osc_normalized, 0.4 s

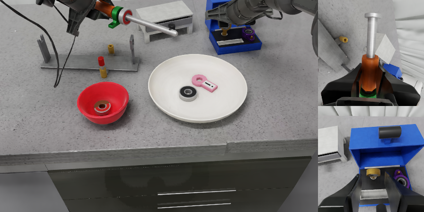R 553 -235 78, 73 9 -68, 10 -99 -2, 40. L 501 69 148, 56 -43 -71, 56 -42 71, 24. Camera -133 -34 480, 69 -1 -72, -4 -100 -2

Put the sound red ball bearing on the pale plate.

[-0.250, -0.018, 0.248, 0.350, -0.153, -0.212, 0.18, 0.000, 0.000, 0.000, 0.000, 0.000, 0.000, 1.00]
